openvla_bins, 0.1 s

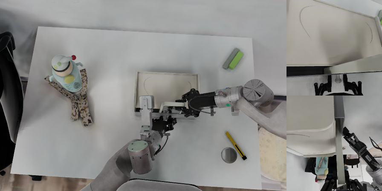R 123 32 962, -78 15 61, -5 95 -30, 17. L 81 87 1071, 35 -38 86, 92 -6 -40, 26. Camera 1081, 0 -30 -95

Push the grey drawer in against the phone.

128 128 127 128 127 128 147 128 127 129 128 128 128 95
